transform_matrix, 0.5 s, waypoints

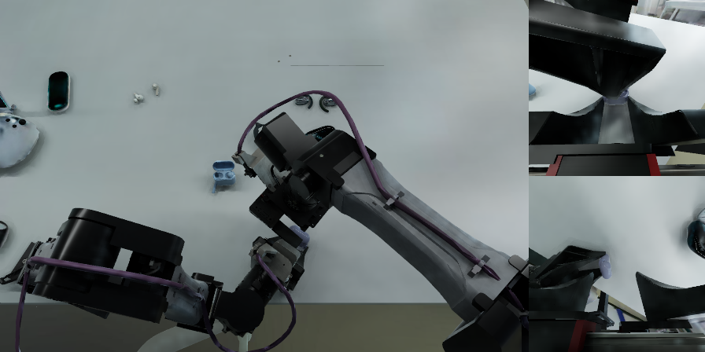R 240 17 67, 8 19 -98, 94 -34 1, 86. L 209 20 20, 95 -29 -7, -29 -96 -1, 45. Camera 4 2 706, 42 16 -89, 35 -94 -1
right matrix: 0.327 0.942 0.079 0.240 0.923 -0.337 0.189 0.017 0.204 0.011 -0.979 0.067; gripper: 0.086
left matrix: 0.066 -0.294 0.954 0.209 -0.034 -0.956 -0.292 0.020 0.997 -0.013 -0.073 0.020; gripper: 0.045

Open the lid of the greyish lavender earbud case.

right matrix: 0.302 0.951 0.065 0.240 0.930 -0.309 0.200 0.018 0.210 0.000 -0.978 0.052; gripper: 0.087
left matrix: 0.066 -0.293 0.954 0.209 -0.034 -0.956 -0.291 0.021 0.997 -0.013 -0.073 0.020; gripper: 0.029
